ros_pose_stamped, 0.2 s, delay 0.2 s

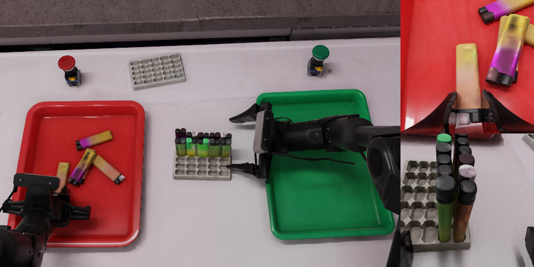R 375 -93 27, 19 83 -52, 98 -15 12, 100. L 292 273 16, 71 -1 -71, -12 -99 -10, 22. Camera -2 0 871, 43 -2 -90, -6 -100 0
right_pose: {position: {x: 0.3745, y: -0.0925, z: 0.0271}, orientation: {x: -0.643, y: -0.588, z: -0.405, w: 0.277}}
right_gripper: {position: 0.0995}
left_pose: {position: {x: 0.2923, y: 0.2731, z: 0.0161}, orientation: {x: -0.921, y: 0.077, z: -0.381, w: 0.025}}
left_gripper: {position: 0.0219}

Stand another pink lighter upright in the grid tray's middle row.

right_pose: {position: {x: 0.3727, y: -0.0942, z: 0.0215}, orientation: {x: -0.644, y: -0.595, z: -0.395, w: 0.273}}
right_gripper: {position: 0.0998}
left_pose: {position: {x: 0.2920, y: 0.2570, z: 0.0609}, orientation: {x: -0.901, y: 0.110, z: -0.420, w: 0.016}}
left_gripper: {position: 0.0112}
